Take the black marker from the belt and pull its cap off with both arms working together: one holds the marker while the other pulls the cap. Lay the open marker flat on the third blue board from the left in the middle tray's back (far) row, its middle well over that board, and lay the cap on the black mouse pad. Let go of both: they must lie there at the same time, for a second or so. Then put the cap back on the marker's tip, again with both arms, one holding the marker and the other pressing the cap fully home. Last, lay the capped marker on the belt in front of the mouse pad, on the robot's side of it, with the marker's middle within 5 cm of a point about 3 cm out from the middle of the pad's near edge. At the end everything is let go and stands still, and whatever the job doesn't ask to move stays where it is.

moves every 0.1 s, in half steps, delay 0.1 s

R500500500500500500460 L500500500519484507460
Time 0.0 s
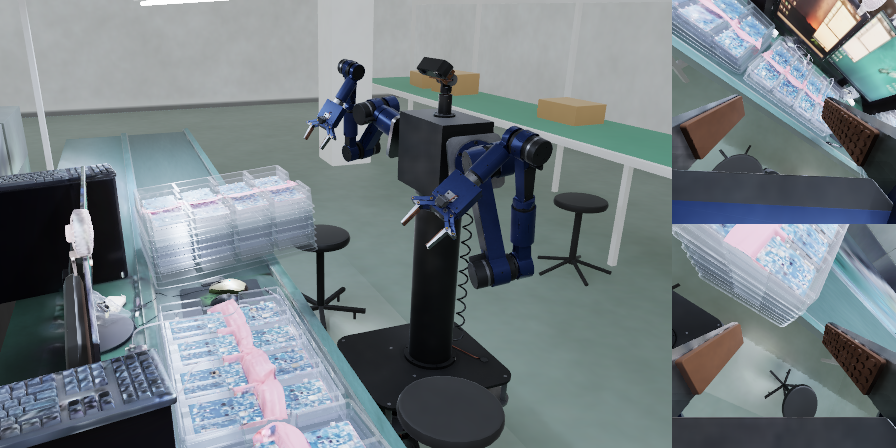C520 R476629821447582479426467558076 L543629570428564474437455564076

R500500500500500500460 L501502498536468513460
R499500502500502500462 L501500498551454518460
R499500502500502500482 L501500498564442523474
L499500497566440523491
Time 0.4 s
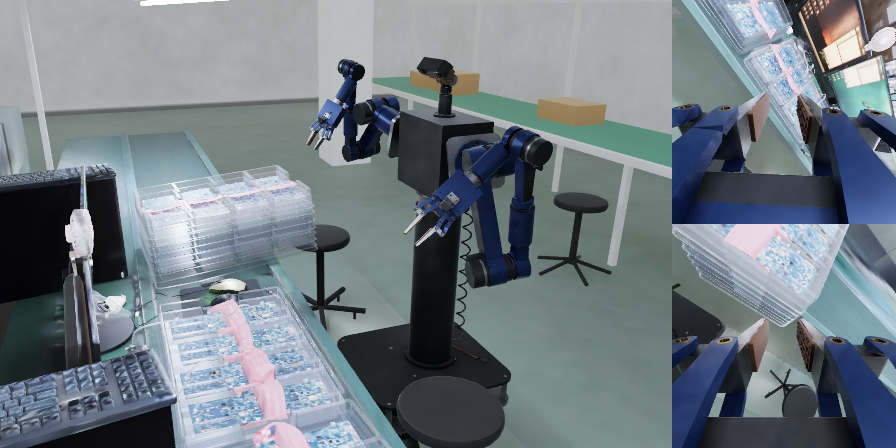C520 R476630821447582479426467558028 L543629570427564474431432525026

L501502498564442523500
L503502499565442521500
L500500500566442523500
L501502498564442523500
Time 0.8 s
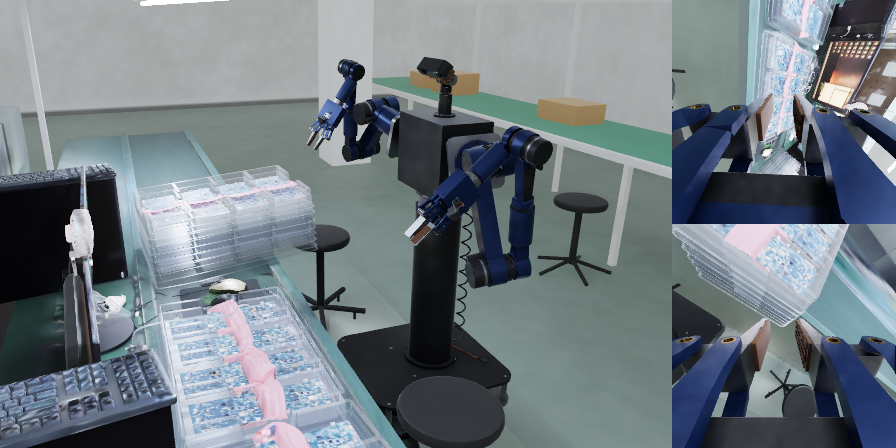C520 R476630821447582479426467558027 L543629570428564474450425456021

L501500498566442523500
L501502498566442523500
L499500497564442523500
L499500497566440523500
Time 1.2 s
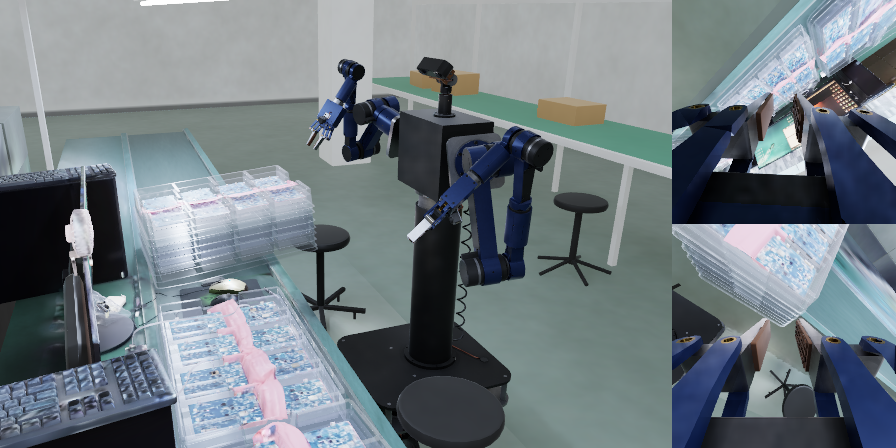C520 R476630821447582480426467558027 L543629570427564474494457410021

L501502498566442523500
L500502500553452517500
L498498499540462514500
L503502499521482505500
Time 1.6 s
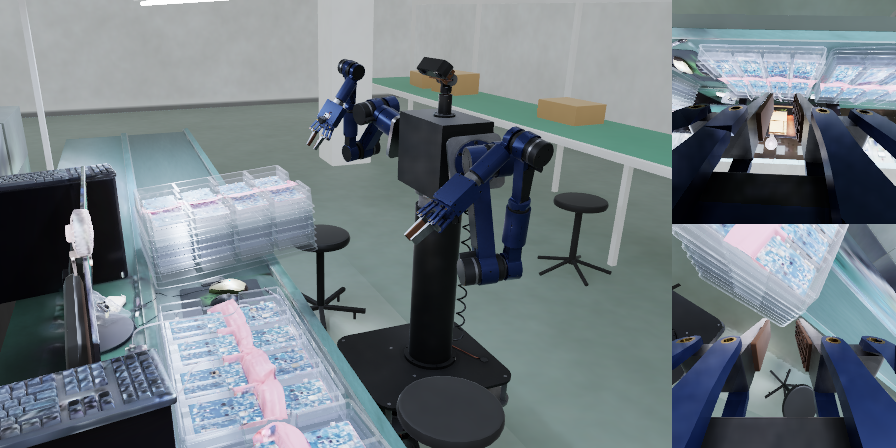C520 R476630821447582480426467558027 L543629570427563474537504407021

L503504499
hold
hold
L501500496
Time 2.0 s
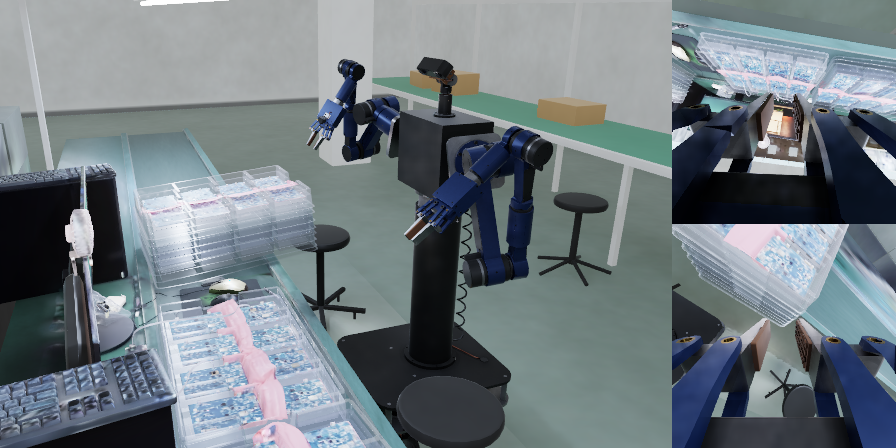C520 R476630821447582480426467558027 L543629570427564474541510409021

L501496490500496500500
L500492481500494500500
L501490475502494501500
L503488469502492501500
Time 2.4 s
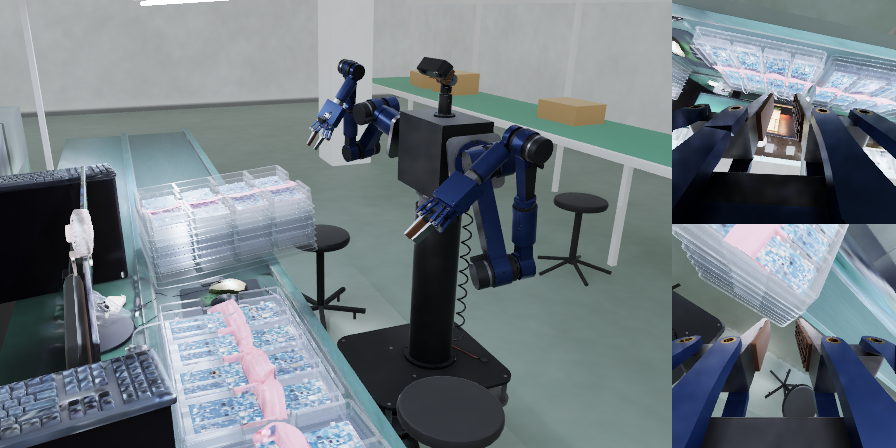C520 R476630821447582480426467558027 L543628567428564472544511411021

L500480464504490501500
L497474461504488501500
L496470456504488501500
L491466459506488502500
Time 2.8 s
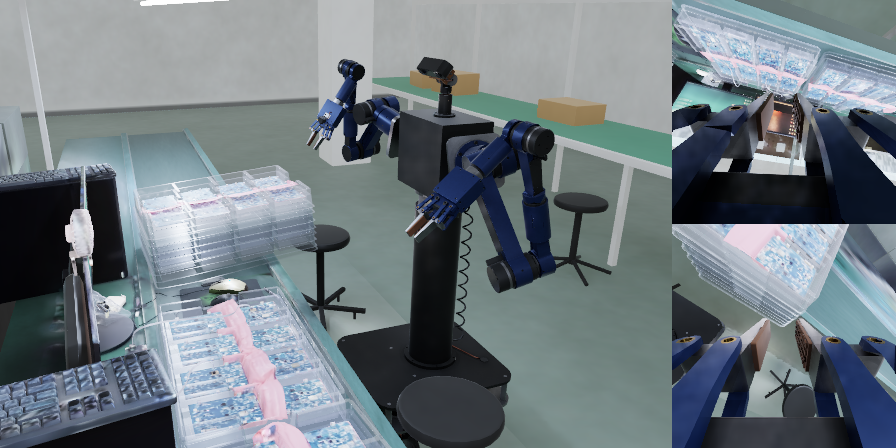C520 R476630821447582480426467558027 L542622558429563468551515416021

L484458462507488505500
L479458465508488503500
L468454472509488503500
L459456479512490502500
